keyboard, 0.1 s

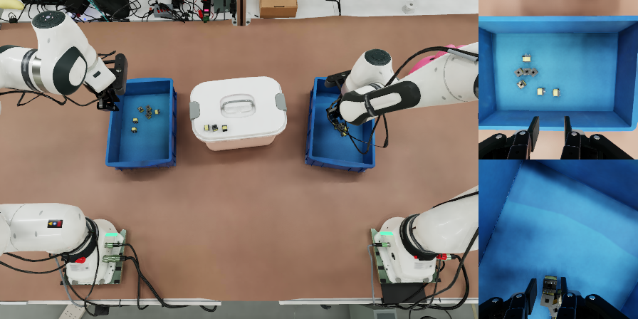R 378 995 540, 0 100 0, 95 0 31, 32. L -419 828 503, 0 100 -1, 6 -1 -100, 34. Camera 1040, -1 94 35, 100 1 0

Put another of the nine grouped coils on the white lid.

R> f2 x1 L> x1
